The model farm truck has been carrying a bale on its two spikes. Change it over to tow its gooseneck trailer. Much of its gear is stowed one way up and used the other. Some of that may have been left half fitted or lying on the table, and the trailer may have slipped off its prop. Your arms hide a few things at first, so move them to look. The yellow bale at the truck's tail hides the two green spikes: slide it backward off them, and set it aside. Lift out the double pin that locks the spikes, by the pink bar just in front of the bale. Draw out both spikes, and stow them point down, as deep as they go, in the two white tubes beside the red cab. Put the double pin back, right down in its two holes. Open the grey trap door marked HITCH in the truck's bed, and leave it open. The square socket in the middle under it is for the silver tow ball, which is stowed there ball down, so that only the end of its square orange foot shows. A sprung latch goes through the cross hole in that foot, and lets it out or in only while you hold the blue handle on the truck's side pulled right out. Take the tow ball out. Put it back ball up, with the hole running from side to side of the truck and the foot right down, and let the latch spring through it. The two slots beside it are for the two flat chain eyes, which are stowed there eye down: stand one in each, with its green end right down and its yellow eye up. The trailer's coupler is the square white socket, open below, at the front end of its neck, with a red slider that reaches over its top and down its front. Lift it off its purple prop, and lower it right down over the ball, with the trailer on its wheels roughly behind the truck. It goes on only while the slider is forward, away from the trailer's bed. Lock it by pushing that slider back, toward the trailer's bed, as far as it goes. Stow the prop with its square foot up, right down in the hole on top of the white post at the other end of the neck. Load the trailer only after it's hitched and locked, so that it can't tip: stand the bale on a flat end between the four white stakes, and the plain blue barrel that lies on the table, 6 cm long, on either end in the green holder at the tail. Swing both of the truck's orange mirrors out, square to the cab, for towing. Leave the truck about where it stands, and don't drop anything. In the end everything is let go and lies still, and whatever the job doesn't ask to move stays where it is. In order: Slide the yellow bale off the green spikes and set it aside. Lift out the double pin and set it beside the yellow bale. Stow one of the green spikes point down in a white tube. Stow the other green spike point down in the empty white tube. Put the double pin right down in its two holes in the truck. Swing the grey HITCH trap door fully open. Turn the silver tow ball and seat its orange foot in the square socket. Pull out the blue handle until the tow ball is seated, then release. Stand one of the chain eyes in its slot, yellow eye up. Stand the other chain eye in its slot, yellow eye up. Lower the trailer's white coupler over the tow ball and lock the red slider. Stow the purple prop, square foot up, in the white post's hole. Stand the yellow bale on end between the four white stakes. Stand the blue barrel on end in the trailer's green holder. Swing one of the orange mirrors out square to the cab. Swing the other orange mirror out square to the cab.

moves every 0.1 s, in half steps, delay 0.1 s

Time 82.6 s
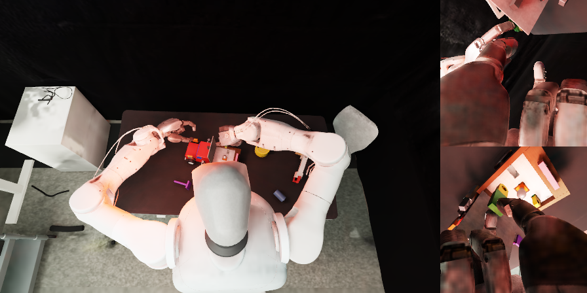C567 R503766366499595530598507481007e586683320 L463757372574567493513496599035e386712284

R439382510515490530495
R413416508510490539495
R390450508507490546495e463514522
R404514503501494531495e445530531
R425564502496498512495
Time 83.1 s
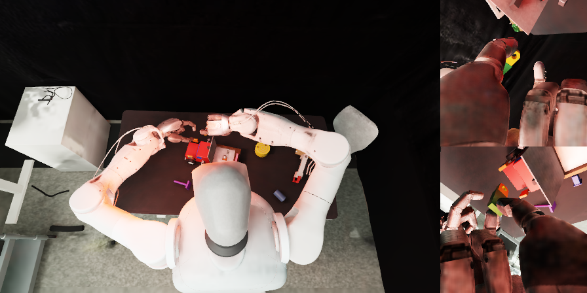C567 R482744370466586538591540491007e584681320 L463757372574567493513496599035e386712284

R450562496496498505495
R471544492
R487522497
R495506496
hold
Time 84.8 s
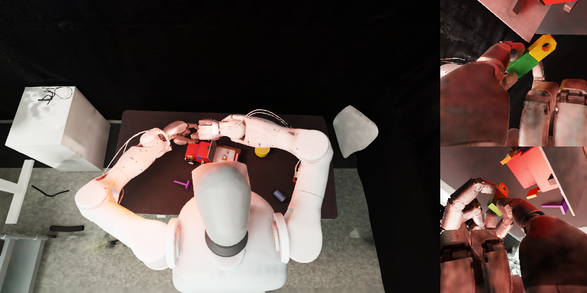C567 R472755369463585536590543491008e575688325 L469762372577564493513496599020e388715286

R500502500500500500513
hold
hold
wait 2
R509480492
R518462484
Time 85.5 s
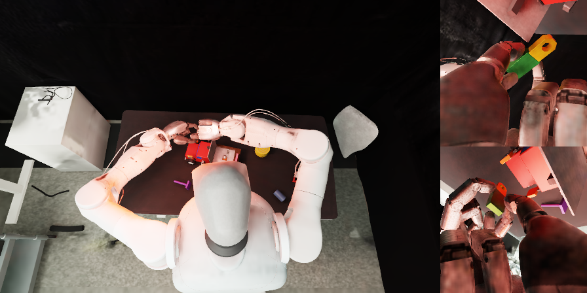C567 R473754369462586536590543491023e575687325 L469762372577564493513496599020e388715286

R517462488
R515472491
R508484499497502508500 L491500505496494489490
R503492505495506513500 L484498510492488478490
R505494514487514523500 L473496515484482465490
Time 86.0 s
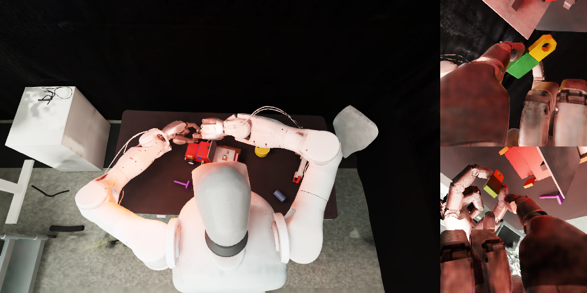C567 R476747367460585535588546490023e581685322 L467762373581559494509497600020e388716286

R506490518481520534500 L466494521481476452490
R510488533476528547500 L459496526478468440490
R513488545473536557500 L455498528474464429490
R516492554469542562500 L463496527471464427490
R514492560465544564500 L475490529468464427490
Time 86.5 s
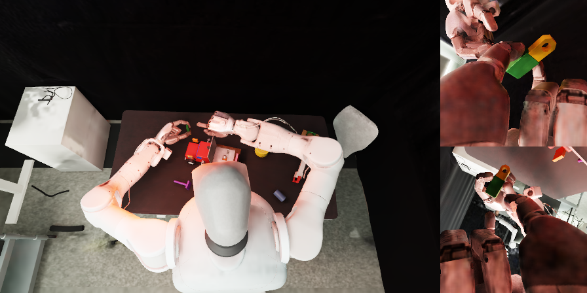C567 R478744375435569532555572458023e587698321 L457760379599508513486520597020e389724283

R511494554468542561500 L493482532464470426490e520554485
R507498549468540557500 L508474535462476422490e524556488
R502502537471530546500e487580487 L520470536460482421490
R499502524478522538500e488576483 L529468538460486421490
R500506516485516526500 L535474533463492428490
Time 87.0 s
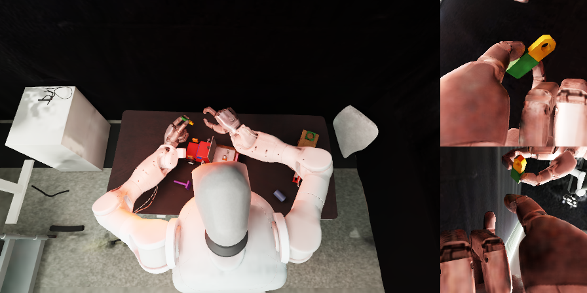C567 R480742388419540542496569427023e585716318 L458753389575451545494562578020e395737281

R498504509490510515500 L541482529462498435490
R499500504495504506500 L537488521469500448490e533536503
Re502534484 L530492513477502462490e531534499
Re505540481 L522498507484502475490
R501506498 L515498504491502485490
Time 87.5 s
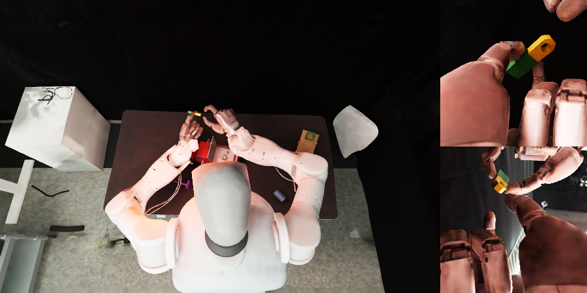C567 R480742390418535545485563424023e584725316 L467748395544436563528577558020e403745283

L507500501496502492490
hold
hold
hold
hold
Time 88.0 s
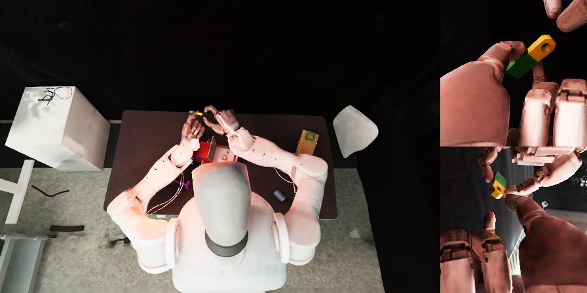C567 R480743390418535545485563424023e584726315 L468748395542436564533577555020e404746283

hold
hold
R484508508504500498493
R468518515508500496493
R466516514
R472510513e467532494
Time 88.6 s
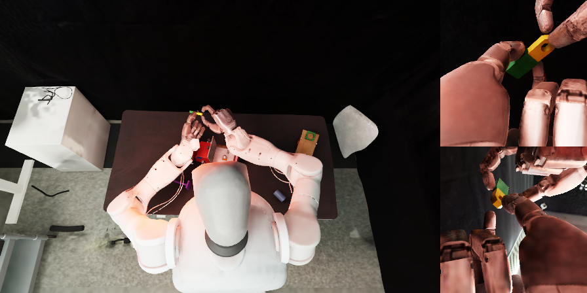C567 R476745392419535546486565426017e580728316 L468748395542436564533577555020e404746283

R485504506499498502484e482528491
R496504499499500502483
hold
hold
hold
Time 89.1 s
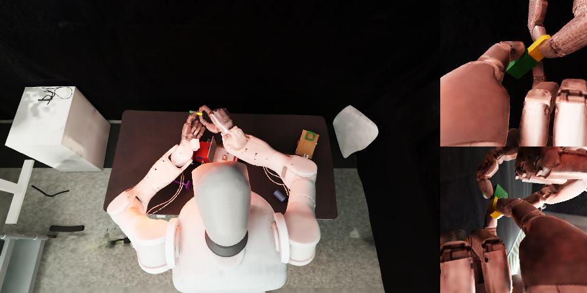C567 R473746393418535546486566426006e576732316 L468748395542436564533576555020e404746283

L500500500500500500520
L500500500500500500520
L500500500500500500512
hold
hold
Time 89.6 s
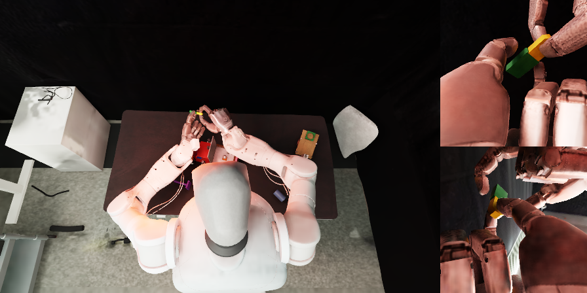C567 R473746393418534546486566426006e576732316 L468748395542436564533576555035e404746283

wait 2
L490516484
L481532470
L477534467505502517500
Re499518489 L478528470509504530500
R505492491506492492496e514512488 L473528466518508552500
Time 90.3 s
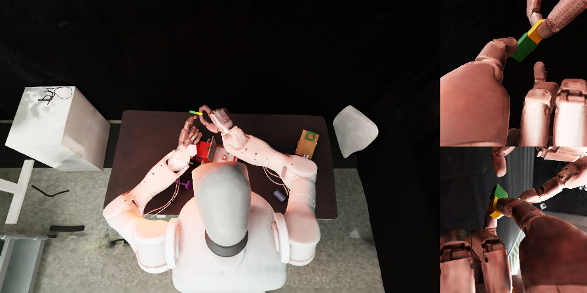C567 R473746394418534546486566426006e577731316 L465754390548438562527578557035e400744279

R510486477512484484496 L471530462523512571500
R523472467523476474496 L465536457525516578500
R529468457527468465496 L462542448527520582500
R547476450531462451496 L458546440529524583495
R557488443532460439496 L456550433528526581495
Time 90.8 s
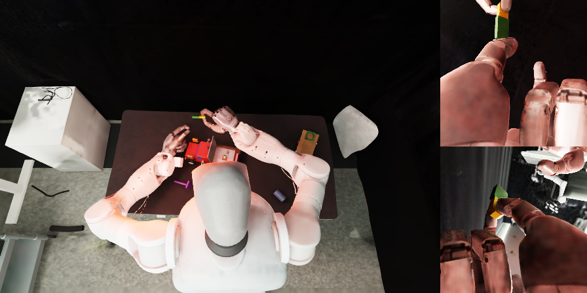C567 R478741384419547535518577439006e587725314 L456764377588475540485565574035e389732273

R569524450524464430496 L452556425527530579500
R574556454519468424496 L452560419527534579500
R572578463511476425496 L453566415528538575500
R569590470504482430496 L453570410526542574500
R558600472503484431496 L456572410526548571494
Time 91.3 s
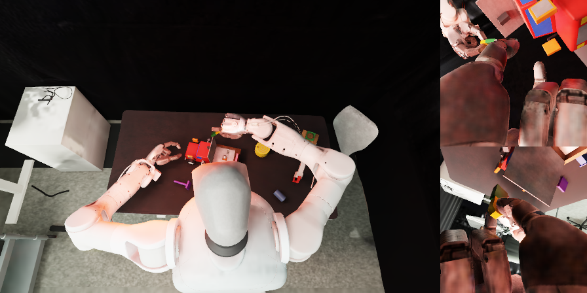C567 R496754371456586524579550466006e598707313 L443781355591540510479525594033e381720264

R547606476502486433496 L459572412525552568494
R532592479503488441496e457462532 L468566424522552560500
R522578484505490451496e449458536 L477558436521550552500
R509550495505492471496 L486544453516542538500
R500534497503496487496 L493532469512534527500
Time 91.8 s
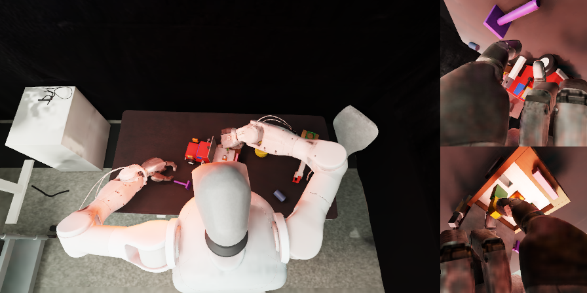C567 R506779365503597524597502477006e591699319 L435798335554584488519502598026e379715260

R498518499502498494496 L499522482508522519500
R497504500e484474508 L500512490504512511500
Re487472507 L499506494502506504500
R496494502
R496498499
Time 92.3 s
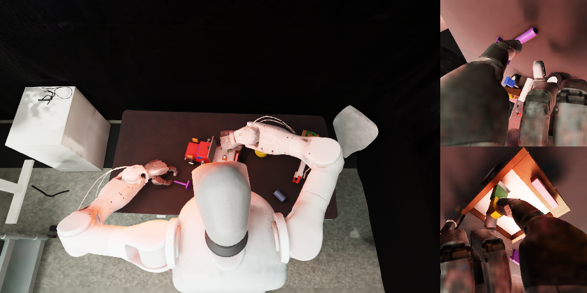C567 R507782365507596525598498478006e587696321 L434802331541590485534500594026e379715260

hold
hold
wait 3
R501510498499502502496
R504518498496502505496
R502524497
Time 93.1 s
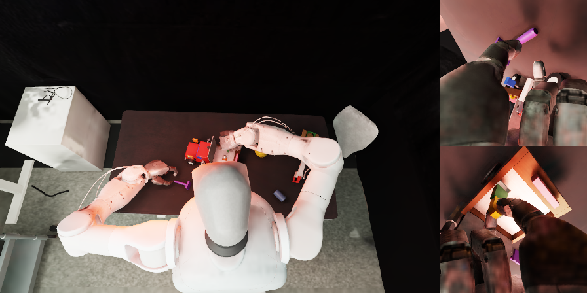C567 R507783365507597525597499477006e587697321 L434802331541590485534500594026e379715260

R501526498e481492508
R498516499e483486509
hold
hold
hold
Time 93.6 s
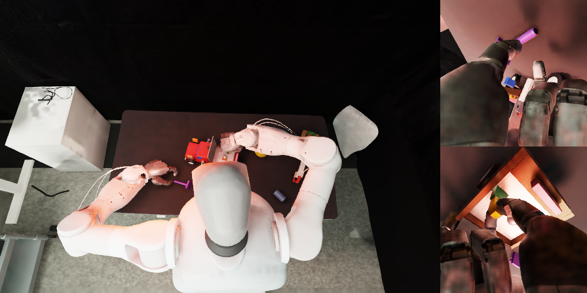C567 R507787365506597524597500477006e585697322 L434802331541590485534500594026e379715260

R502514501
R502530501
R500532500
R500526500e481500508
R500514500500500500517e485494506
R500502500500500497517
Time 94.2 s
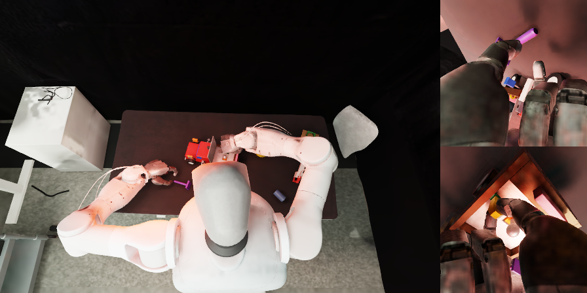C567 R507794365505597524597500477007e582698323 L434802331541590485534500594026e379715260

R500500500500500500511
hold
hold
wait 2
R499478494
R497456490
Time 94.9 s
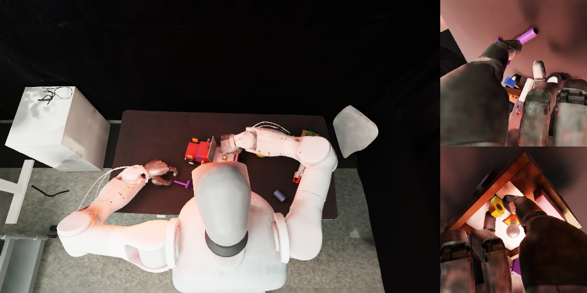C567 R507793364506597524597500477019e582697323 L434802331541590485534500594026e379715260

R499458492
R501468493
R512474491500496497500
R524478488501492496500e511468493
R550474478499488494500e526456483
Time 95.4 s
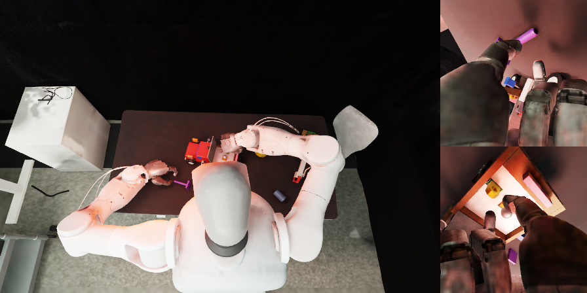C567 R508784362506597524598499480019e587691320 L434802331541590485534500594026e379715260

R569468470498484493500
R595470463496488492500
R613474456493492489500
R619482456492500491505e556452442
R617488457489506494505e548454441
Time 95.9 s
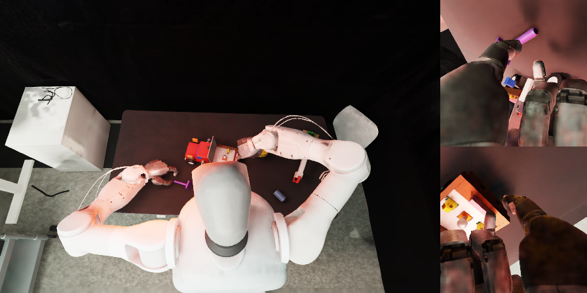C567 R532777351512597520599490490020e600682310 L434802331541590485534500594026e379715260

R619490458490510497500
R620496457490514497500
R620504457491520498500e554492421
R619508456492524501500e547496417
R615512458495530503500
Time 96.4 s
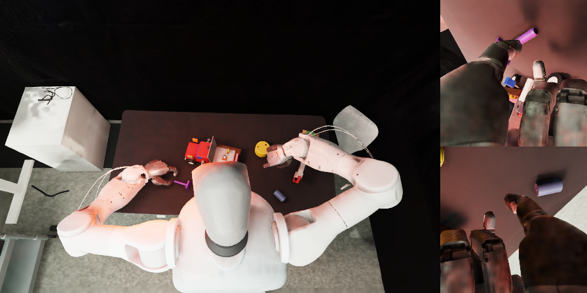C567 R565777339517598508597485478023e615677291 L434802331541590485534500594026e379715260

R615518458498534506500
R598524462498534509500e531520418
R582526470503534510500e508488461
R555522482504526508500
R535516492503516505500
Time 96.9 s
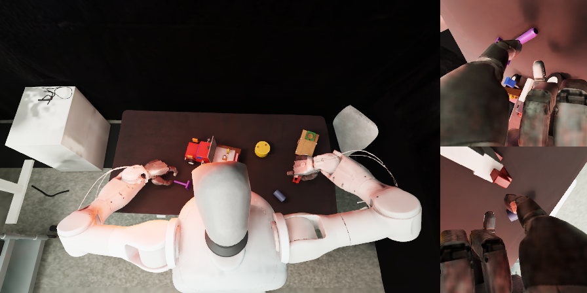C567 R591783329512599502587491451023e623679272 L434802331541590485534500594026e379715260

R517510495502508504500e492482514
R504502498e493486512
R501500498
hold
hold
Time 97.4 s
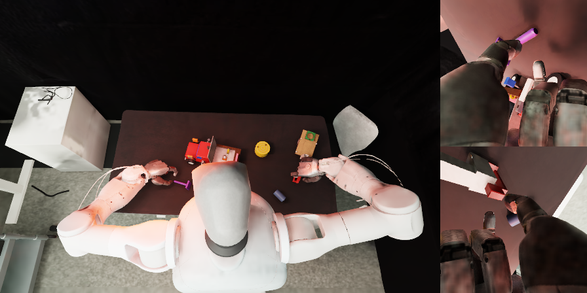C567 R594785328510599503584493446023e622677273 L434802331541590485534500594026e379715260

R499520502500502500494
R498542503501502498494
R500546500e500526523
R504540498e491504541
R502522497497500500482
R500506497497500500482
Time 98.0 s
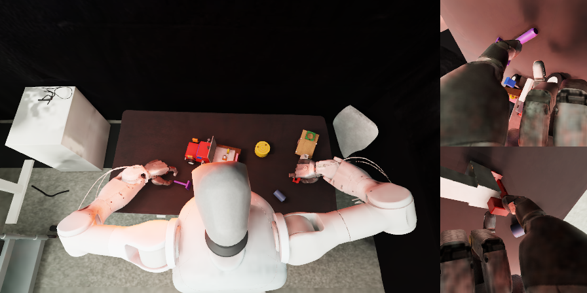C567 R595794329511599503583493445015e623682276 L434802331541590485534500594026e379715260

R500500500500500500491
R501500498500500500492
R500500500500500500492
R500486503493500502492
R503470505486500505492
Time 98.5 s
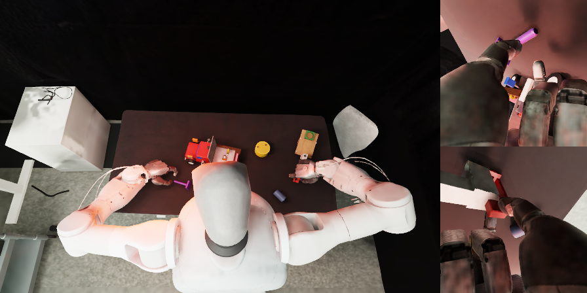C567 R594794328510600501583493445010e622682278 L434802331541590485534500594026e379715260

R499472507489502504492e475462541
R493482505492504504492e470460548
R475484503490512503492
R455482503490520503492
R441478504491528505492e478468518
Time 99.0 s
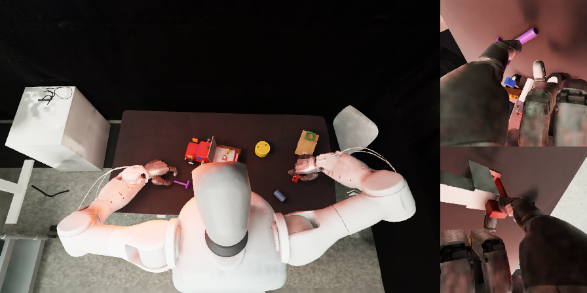C567 R590788330505599491580490440010e618675285 L434802331541590485534500594026e379715260

R432474505489532507492e474464523
R432472505488530506492
R429470506485528509492
R428468507486522512492
R431466507487516513492e485486513
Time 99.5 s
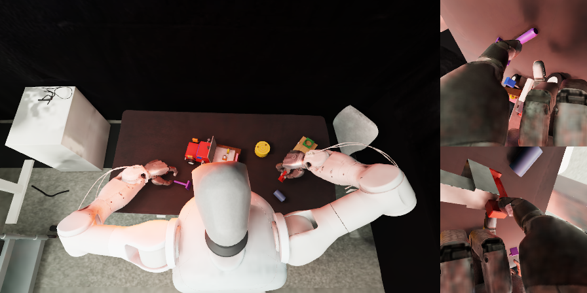C567 R572780331493598479561487422010e614669288 L434802331541590485534500594026e379715260

R433466508489514514492e486488515
R431470510490514513492
R430472511492516514493
R430474511493516515493
R427480512496514512493
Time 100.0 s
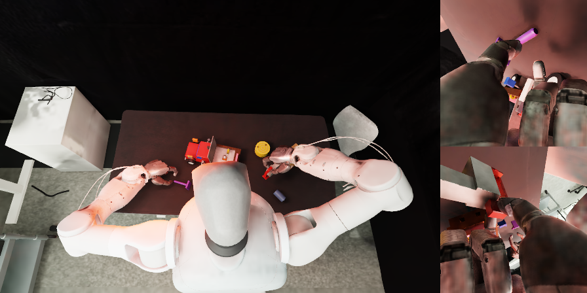C567 R553772334477593472551487415009e611667291 L434802331541590485534500594026e379715260

R426486513498514509493
R426494516501514506493
R426498520503514502493
R426500523502514501493
R427502525502514501493
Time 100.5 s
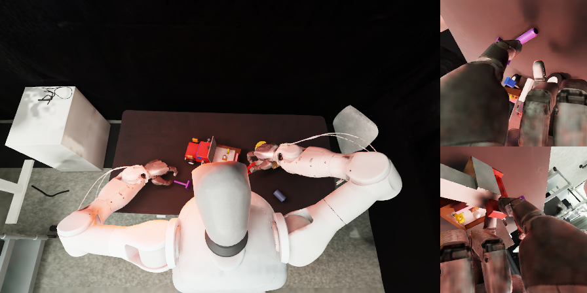C567 R532769339467591476539490408009e606669298 L434802331541590485534500594026e379715260

R429502529503514500493
R430500531503514500493
R432500535503514500493
R434500539503514500493
R434500542502518501493
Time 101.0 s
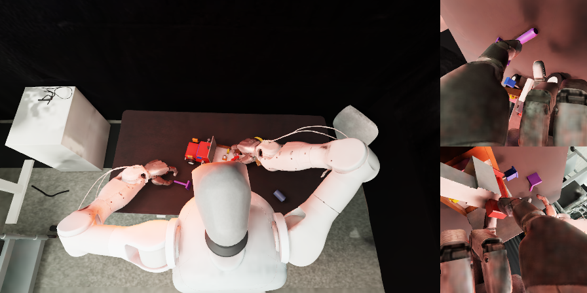C567 R513769348464592483526492404009e595671310 L434802331541590485534500594026e379715260

R437502545500524500493
R452502536500520500493
R466500524500512500493
R485500513500506500493
R498500503
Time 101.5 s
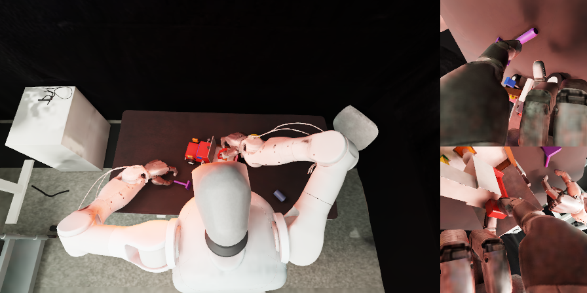C567 R501769358462592489510492401009e585674318 L434802331541590485534500594026e379715260

R500500503
hold
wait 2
R500502500502508507493
R500506500506516512493
R500508497506518515493
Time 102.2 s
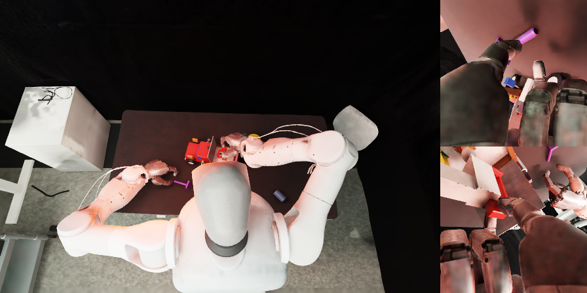C567 R501769358458591492505494400009e585675318 L434802331541590485534500594026e379715260

R500506497505520517493
R500506497505520517493e495514506
R500506497506520515493e491514508
R498506496506516512493
R500504497504512508493
